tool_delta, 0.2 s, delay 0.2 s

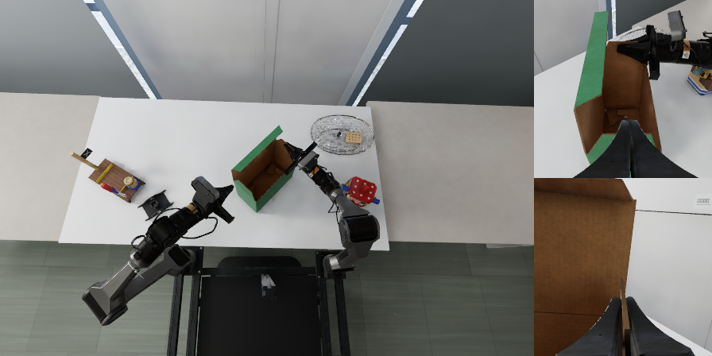R 104 852 421, -71 -8 70, 71 -14 70, 3. L -95 731 210, 62 47 63, 71 0 -70, 0. Camera 1108, 3 95 32, 100 -3 0

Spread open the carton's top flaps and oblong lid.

R500501500500500500497 L474493557528492481500
